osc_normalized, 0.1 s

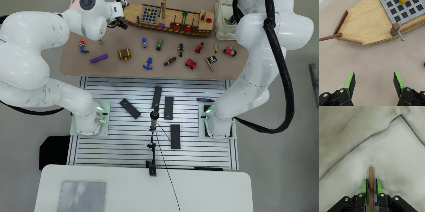R 603 -470 24, 27 28 -92, 74 -67 1, 18. L 481 214 116, 45 -18 -87, -54 -83 -11, 75. Camera -240 -26 1003, 25 0 -97, 3 -100 1

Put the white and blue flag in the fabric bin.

[0.012, -0.001, 0.012, 0.004, -0.006, 0.000, 0.42, 0.094, -0.135, 0.049, 0.005, 0.109, 0.080, 0.16]
